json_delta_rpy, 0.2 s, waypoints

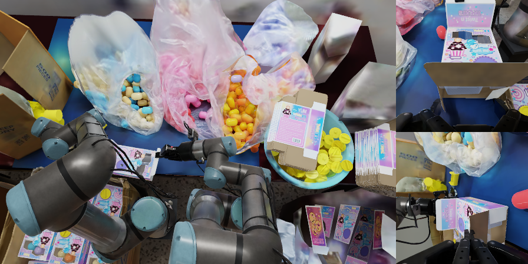R 236 161 124, 2 90 -44, -8 -44 -89, 1. L 259 384 44, -12 -61 -78, -98 18 1, 88. Camera -103 0 1209, 38 0 -93, 0 -100 0

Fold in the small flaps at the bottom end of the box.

{"right": {"position": {"x": -0.1, "y": 0.1, "z": 0.1}, "rotation": {"roll": 0.1, "pitch": 0.0, "yaw": 0.0}}, "left": {"position": {"x": -5.7, "y": 0.6, "z": 0.2}, "rotation": {"roll": 0.3, "pitch": -0.4, "yaw": 0.0}, "grip": 0.73}}
